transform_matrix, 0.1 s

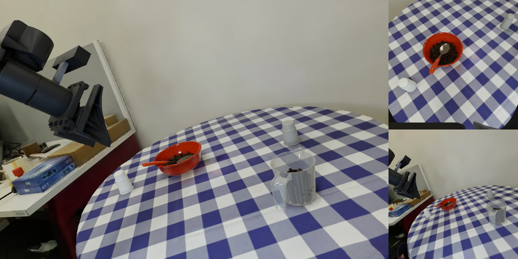R 395 39 225, 67 -2 -74, -5 -100 -1, 59. Camera 140 -404 339, 76 57 -31, 49 -82 -30
matrix: 0.743 -0.045 0.668 0.395 -0.039 -0.999 -0.025 0.039 0.668 -0.008 -0.744 0.225; gripper: 0.059

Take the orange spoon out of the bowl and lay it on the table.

matrix: 0.768 -0.131 0.627 0.430 -0.110 -0.991 -0.073 0.060 0.631 -0.013 -0.776 0.201; gripper: 0.056
